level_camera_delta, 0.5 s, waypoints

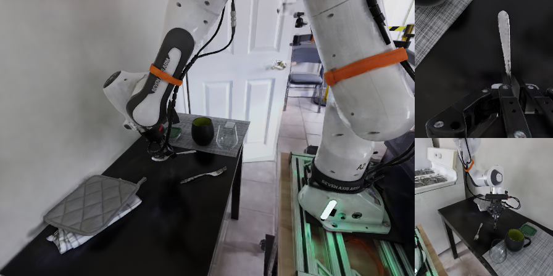R -152 471 639, 34 92 20, 33 8 -94, 10. Camera 534, -2 53 85, 100 4 0

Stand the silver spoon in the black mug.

R530447533529560534490
